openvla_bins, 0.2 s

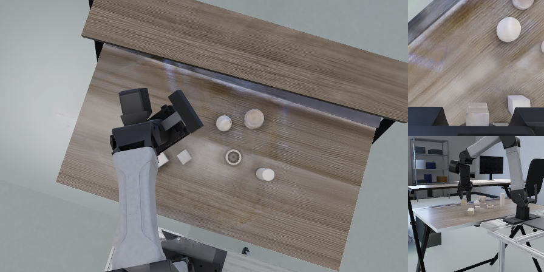R -110 0 785, 28 -14 95, 54 84 -3, 25. Camera 848, 0 -9 -100

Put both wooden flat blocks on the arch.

123 146 122 123 129 124 0
